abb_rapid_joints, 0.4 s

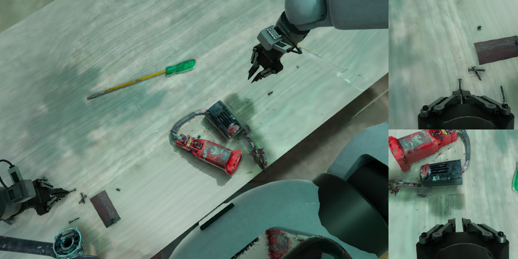R joints -100 -28 30 107 42 0 -44, 331 -327 88, 0 35 -94, 100 0 0, 13. L joints 130 42 -47 -90 -41 -13 34, 394 292 9, -8 -34 -94, -97 24 0, 4. Camera 143 17 1011, 18 -13 -98, -60 -80 0
T_ROB_R: MoveAbsJ [-100.4,-27.7,30.2,107.1,42.0,0.2,-43.6], vmax, fine, tool0;
T_ROB_R: g_MoveTo 13.3;
T_ROB_L: MoveAbsJ [129.8,41.6,-47.2,-90.0,-40.5,-12.8,34.1], vmax, fine, tool0;
T_ROB_L: g_MoveTo 4.1;

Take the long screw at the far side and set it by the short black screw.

T_ROB_R: MoveAbsJ [-105.5,-30.9,36.4,106.7,46.3,-1.7,-42.9], vmax, fine, tool0;
T_ROB_R: g_MoveTo 13.0;
T_ROB_L: MoveAbsJ [126.0,40.8,-46.8,-93.2,-41.7,-10.5,35.4], vmax, fine, tool0;
T_ROB_L: g_MoveTo 0.0;
